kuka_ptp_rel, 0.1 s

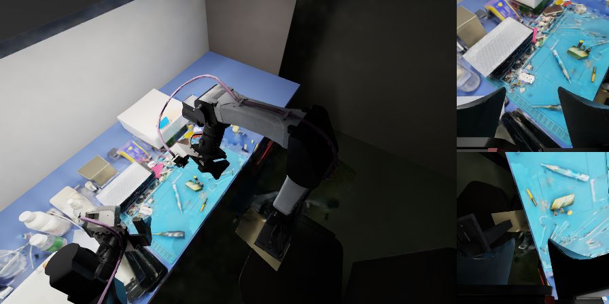R joints -5 91 79 -80 -31 -75, 262 -206 149, 1 51 -86, 94 -30 -17, 54. L joints -17 89 44 19 35 14, 369 35 122, 53 -77 -36, -81 -58 2, 87. Camera 56 9 703, 30 -46 -83, -84 -54 0

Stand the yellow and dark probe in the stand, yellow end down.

R: PTP_REL {A1 0.02, A2 1.08, A3 -1.97, A4 0.94, A5 -1.88, A6 -4.58}
R: GRIP(48.1)
L: PTP_REL {A1 -0.31, A2 1.16, A3 0.02, A4 0.76, A5 0.33, A6 0.18}
